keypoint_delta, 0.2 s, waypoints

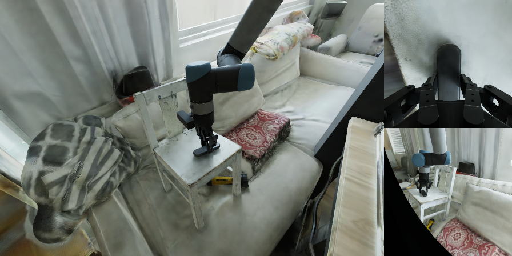R 26 488 405, 8 98 -20, -44 21 87, 35. Camera 825, -4 69 72, 100 6 0

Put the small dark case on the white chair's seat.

R501504500486508529517493468
